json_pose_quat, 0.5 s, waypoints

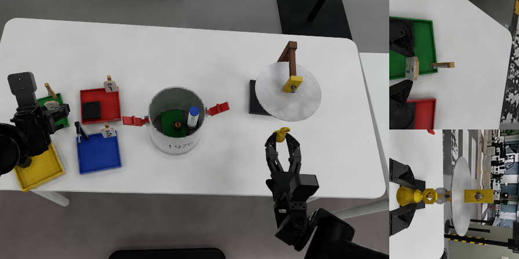R 461 -293 152, 97 -9 -21, -9 -100 0, 25. L 573 352 77, 62 14 -77, 19 -98 -2, 35. Camera 168 21 962, 36 -9 -93, -2 -100 8
{"right": {"position": [0.461, -0.293, 0.152], "rotation": [0.027, 0.777, -0.036, 0.627], "gripper": 0.025}, "left": {"position": [0.573, 0.352, 0.077], "rotation": [0.042, -0.936, -0.086, -0.338], "gripper": 0.035}}

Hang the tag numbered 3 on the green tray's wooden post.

{"right": {"position": [0.460, -0.293, 0.151], "rotation": [0.027, 0.778, -0.036, 0.627], "gripper": 0.000}, "left": {"position": [0.586, 0.356, 0.076], "rotation": [0.039, -0.935, -0.103, -0.337], "gripper": 0.000}}
